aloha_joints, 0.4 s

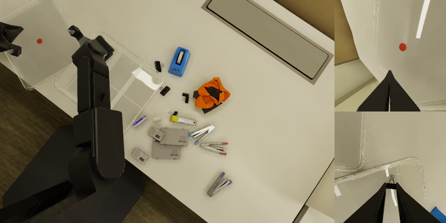R joints -52 -11 60 -39 -13 27 51, 546 132 32, 36 22 -91, 92 -23 31, 22. L joints 7 -53 -21 92 -26 -35 -17, 431 411 53, 70 0 -71, -71 0 -70, 0. Camera 432 -232 832, 10 7 -99, 60 -80 0
[0.115, -0.925, -0.369, 1.603, -0.448, -0.604, -0.299, 0.00, -0.902, -0.184, 1.043, -0.678, -0.230, 0.465, 0.894, 0.22]

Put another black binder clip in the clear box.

[0.115, -0.925, -0.369, 1.603, -0.448, -0.604, -0.299, 0.00, -0.901, -0.181, 1.043, -0.688, -0.228, 0.463, 0.892, 0.33]
